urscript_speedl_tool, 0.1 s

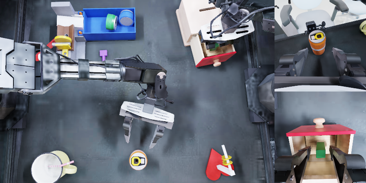R 255 666 276, 0 100 -1, -98 0 -17, 39. L 6 651 -36, -19 59 -79, -97 4 26, 62. Camera 744, 0 98 18, 100 0 0

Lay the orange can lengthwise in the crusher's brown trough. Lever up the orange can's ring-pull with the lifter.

speedl(in_tool([0.000, 0.000, 0.000, 0.00, 0.00, 0.00]), a=5) # right
rq_move(93) # right
speedl(in_tool([-0.019, -0.007, 0.024, 0.09, 0.13, -0.22]), a=5) # left
rq_move(0) # left
